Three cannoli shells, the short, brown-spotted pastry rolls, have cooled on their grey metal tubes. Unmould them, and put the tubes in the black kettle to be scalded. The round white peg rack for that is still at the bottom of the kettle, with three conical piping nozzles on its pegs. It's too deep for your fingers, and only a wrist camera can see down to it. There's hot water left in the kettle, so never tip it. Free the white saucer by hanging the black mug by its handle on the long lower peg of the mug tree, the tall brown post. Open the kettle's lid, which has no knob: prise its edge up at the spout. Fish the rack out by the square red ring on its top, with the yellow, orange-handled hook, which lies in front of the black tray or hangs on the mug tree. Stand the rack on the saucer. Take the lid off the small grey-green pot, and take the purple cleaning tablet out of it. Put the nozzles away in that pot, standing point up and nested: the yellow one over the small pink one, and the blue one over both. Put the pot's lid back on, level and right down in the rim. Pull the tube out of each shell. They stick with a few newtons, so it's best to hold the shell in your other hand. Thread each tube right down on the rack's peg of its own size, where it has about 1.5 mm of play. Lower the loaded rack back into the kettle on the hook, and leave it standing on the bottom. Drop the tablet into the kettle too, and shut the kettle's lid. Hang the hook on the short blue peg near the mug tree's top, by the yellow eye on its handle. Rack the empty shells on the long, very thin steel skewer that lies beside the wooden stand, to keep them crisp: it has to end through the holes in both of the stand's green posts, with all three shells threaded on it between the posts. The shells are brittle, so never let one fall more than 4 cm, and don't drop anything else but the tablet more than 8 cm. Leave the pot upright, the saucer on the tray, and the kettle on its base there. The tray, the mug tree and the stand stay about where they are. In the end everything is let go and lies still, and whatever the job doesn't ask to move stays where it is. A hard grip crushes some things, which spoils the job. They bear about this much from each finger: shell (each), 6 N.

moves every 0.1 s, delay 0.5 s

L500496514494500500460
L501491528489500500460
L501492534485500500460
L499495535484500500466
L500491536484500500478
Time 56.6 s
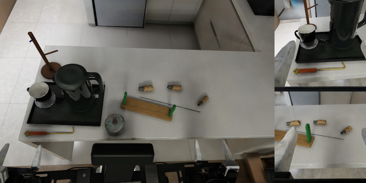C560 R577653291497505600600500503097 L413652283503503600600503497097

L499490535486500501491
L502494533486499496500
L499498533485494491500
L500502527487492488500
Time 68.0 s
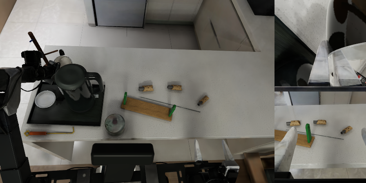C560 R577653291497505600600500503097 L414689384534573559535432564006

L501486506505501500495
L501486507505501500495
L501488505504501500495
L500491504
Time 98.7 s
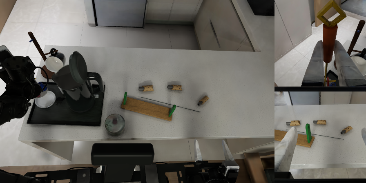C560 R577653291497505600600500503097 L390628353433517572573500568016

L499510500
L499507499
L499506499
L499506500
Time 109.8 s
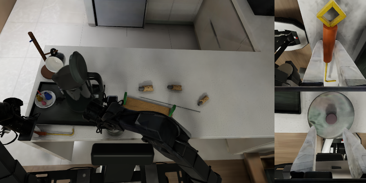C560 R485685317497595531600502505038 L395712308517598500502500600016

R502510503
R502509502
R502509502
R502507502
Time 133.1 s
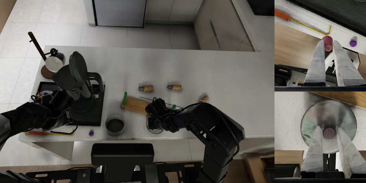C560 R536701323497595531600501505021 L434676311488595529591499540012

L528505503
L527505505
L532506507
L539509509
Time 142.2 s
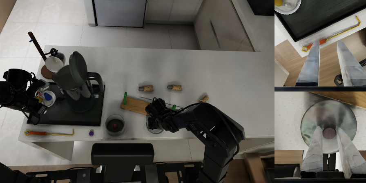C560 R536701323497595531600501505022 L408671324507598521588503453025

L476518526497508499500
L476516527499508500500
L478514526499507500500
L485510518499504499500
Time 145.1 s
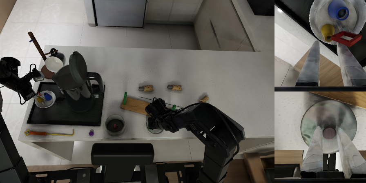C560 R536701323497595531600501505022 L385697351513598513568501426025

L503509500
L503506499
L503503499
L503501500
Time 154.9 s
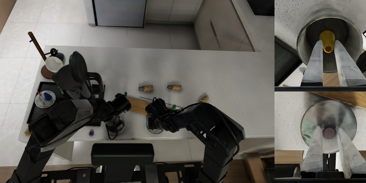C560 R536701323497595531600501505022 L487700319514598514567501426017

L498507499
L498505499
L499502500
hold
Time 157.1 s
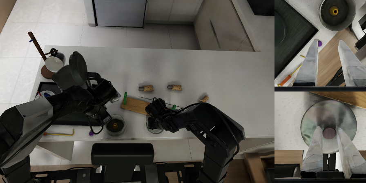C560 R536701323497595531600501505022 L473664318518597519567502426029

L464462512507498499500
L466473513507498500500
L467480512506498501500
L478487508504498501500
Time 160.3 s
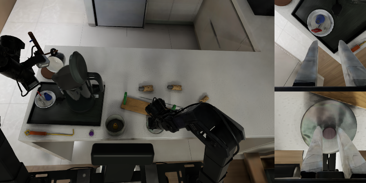C560 R536701323497595531600501505022 L403661348505597523568514428029

L493520506495500501500
L494515506497500501500
L494515507497500501500
L495515505497500501500
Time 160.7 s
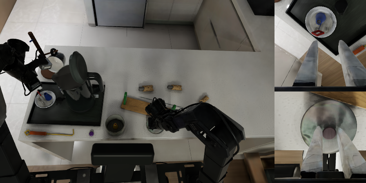C560 R536701323497595531600501505022 L399672350504599514568507427029

L496512504497500500500
L496508504
L496506504499500501500
L497506503
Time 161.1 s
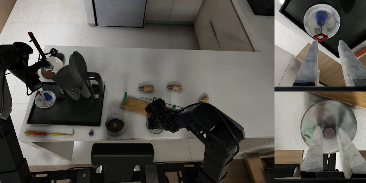C560 R536701323497595531600501505022 L397679352503600508568504427029

L498507503499500500500
L497507503498500500500
L497505503
L499502502
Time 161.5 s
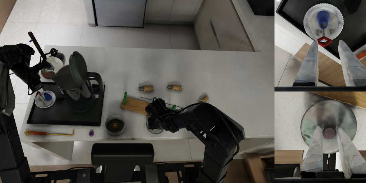C560 R536701323497595531600501505022 L396683354503600504568501427029

hold
hold
L500498501
L500498501
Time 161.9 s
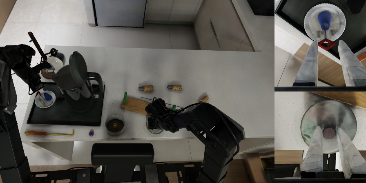C560 R536701323497595531600501505022 L395685354503600502568499427029

hold
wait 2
L501512501
L503522502
L504527500
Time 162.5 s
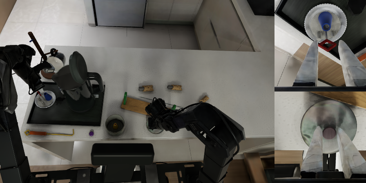C560 R536701323497595531600501505022 L395685354503600502568500427029

L504524498
L503516498
L502513499
L501512499
L502512499
L502511498
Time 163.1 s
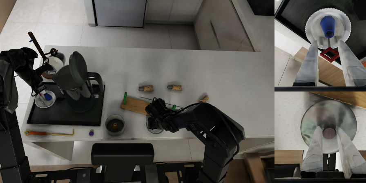C560 R536701323497595531600501505022 L395693356503600503568500427029

L502510499
L501510499
L501510499
L501508498
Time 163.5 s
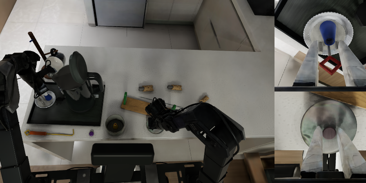C560 R536701323497595531600501505022 L395697356503600503568500427029

L501505498
L501502499
hold
hold
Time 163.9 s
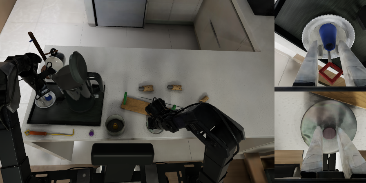C560 R536702323497595531600501505022 L396699356503600503568500427029

L501502499
hold
hold
hold
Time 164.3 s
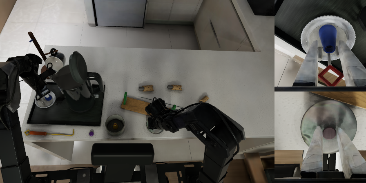C560 R536702323497595531600501505022 L396701355503600502568500427029

hold
L500500500501500501482
L500500500501500501482
L501500499500500500489
L500500500500500500491
L500499500500500500491
L500499500500500500491
L500491501
L500484503
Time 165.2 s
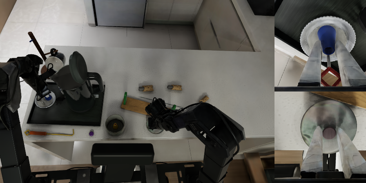C560 R536702323497595531600501505022 L396701355502600503568501427021

L501475505
L501469506
L503466507
L503465508
L500466506
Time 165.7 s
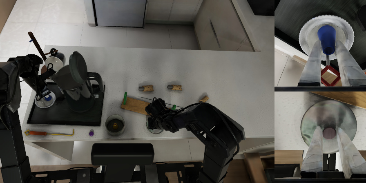C560 R536702323497595531600501505022 L396699355502600501568499427021

L496467505
L491467491
L488464480
L487460465
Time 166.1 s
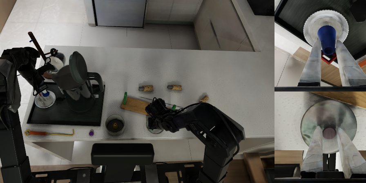C560 R536702323497595531600501505022 L397687356502600501568500427021

L489459459502499499490
L504474460
L516489466
L525499468
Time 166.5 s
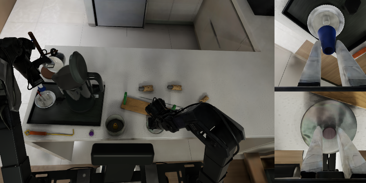C560 R536702323497595531600501505022 L395675353502600501567500426021

L519501478
L520502479
L524504479
L529505473
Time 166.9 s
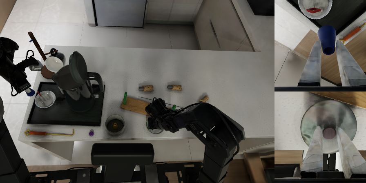C560 R536702323497595531600501505022 L395664339502600504569501427021

L520503481
L520504482
L525505480
L530506475
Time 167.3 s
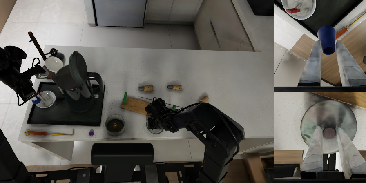C560 R536702323497595531600501505022 L404665331503600503569500427021

L521503482
L522504485
L527506485
L534507481
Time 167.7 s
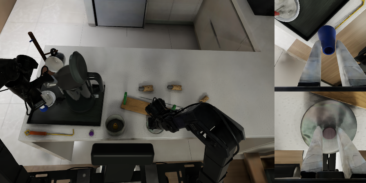C560 R536702323497595531600501505022 L413667324503600503569500428021

L523504487
L524505490
L529507492
L537509490
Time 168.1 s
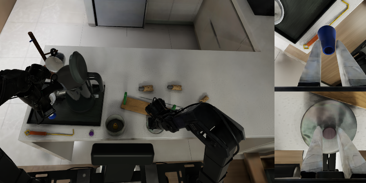C560 R536702323497595531600501505022 L423669317503600503569500428021

L526507493
L526508497
L531508500
L539509501
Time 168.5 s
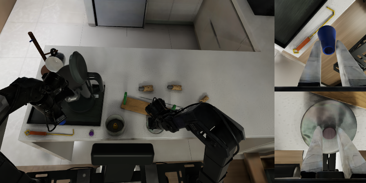C560 R536702323497595531600501505022 L434671313503600503569500428021

L528506502
L528506504
L532507506
L539509507
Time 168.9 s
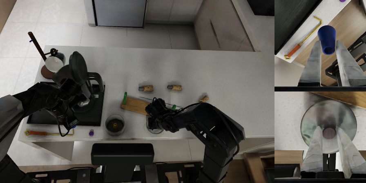C560 R536702323497595531600501505022 L445674311503600503569500428021

L526507505
L525506506
L530506508
L536508510
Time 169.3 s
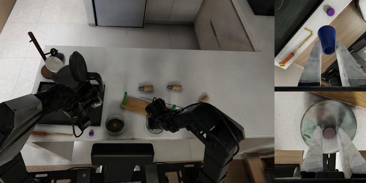C560 R536702323497595531600501505022 L457676312503600503569500427021

L527508506
L522506506
L520504506
L520503506
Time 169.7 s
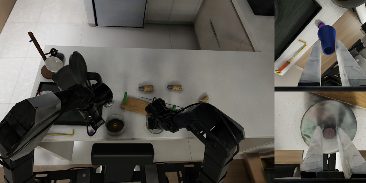C560 R536702323497595531600501505022 L468678315503600503569500427021

L516504505
L513503504
L511502504
L509502503
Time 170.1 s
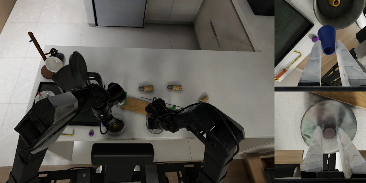C560 R536702323497595531600501505022 L478681317503600503568500427021

L508502503
L508502503
L508502503
L506502502
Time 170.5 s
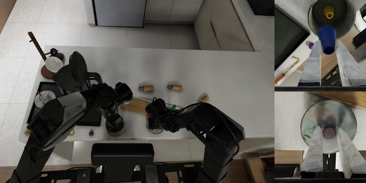C560 R536702323497595531600501505022 L483682318503600503568500427021

L503501501
hold
hold
hold
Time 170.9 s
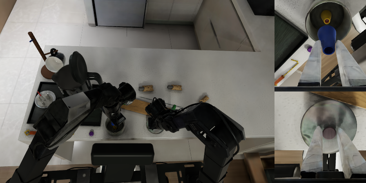C560 R536702323497595531600501505022 L485683319503600503568500427021

L500515502
L500528503500500499490
L497533501499500499490
L496529499
L497523500
L498516500
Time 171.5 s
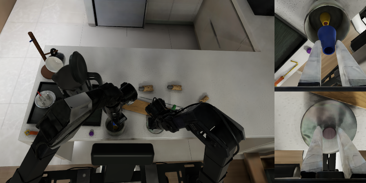C560 R536702323497595531600501505022 L487684320504600504568500427021

L498514500
L498512500
L498511500
L498510500
